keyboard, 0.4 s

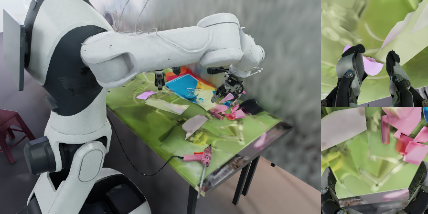R 283 493 834, -17 93 33, 89 0 45, 119. L -7 565 1097, 5 100 1, 5 1 -100, 32. Camera 636, 0 54 84, 100 1 0

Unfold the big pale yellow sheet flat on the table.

L> d5 f6 s7 e1 j2 x1
